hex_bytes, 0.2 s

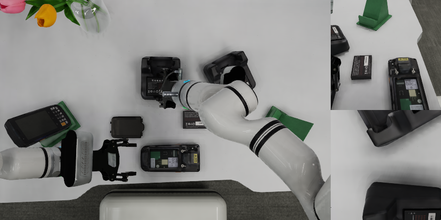R -6 823 140, -35 91 24, -2 25 -97, 56. L -81 789 -35, 71 70 0, 0 0 -100, 60. Camera 878, 0 99 10, 100 0 0

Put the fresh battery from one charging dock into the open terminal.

8017FA830800800800154800800800800800800000
